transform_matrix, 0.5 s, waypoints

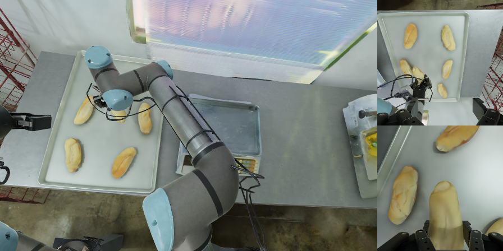R 590 247 111, 0 -1 -100, -42 91 0, 55. L 376 362 432, 49 0 -87, 1 100 1, 88. Camera 165 26 972, 40 -9 -91, 6 -99 13
right matrix: -0.908 -0.418 -0.003 0.590 -0.418 0.908 -0.005 0.247 0.005 -0.004 -1.000 0.111; gripper: 0.055
left matrix: -0.872 0.012 0.489 0.376 0.014 1.000 0.000 0.362 -0.489 0.007 -0.872 0.432; gripper: 0.088

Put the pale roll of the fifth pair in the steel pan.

right matrix: -0.971 0.238 -0.004 0.596 0.238 0.971 0.000 0.096 0.004 -0.001 -1.000 0.179; gripper: 0.054
